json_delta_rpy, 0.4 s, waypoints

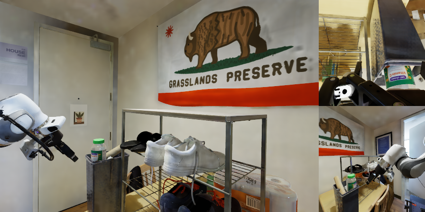R 457 296 410, 61 15 -78, -15 99 7, 88. Camera 279 -504 662, 66 75 -1, 75 -66 2

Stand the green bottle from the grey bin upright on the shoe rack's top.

{"arm": {"position": {"x": 58.5, "y": 72.5, "z": 67.4}, "rotation": {"roll": 1.0, "pitch": -31.9, "yaw": -0.5}}}
